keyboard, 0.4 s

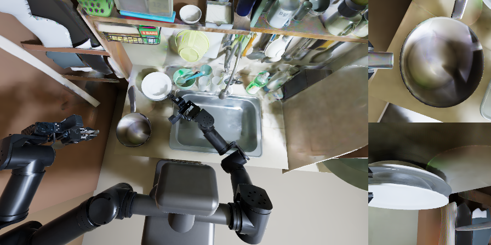R -75 846 397, -67 33 66, -23 -94 23, 17. L -444 691 119, 35 93 13, 34 0 -94, 18. Camera 925, 2 97 25, 100 -2 0

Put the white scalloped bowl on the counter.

R> a13 f6 w11 x1 L> x18
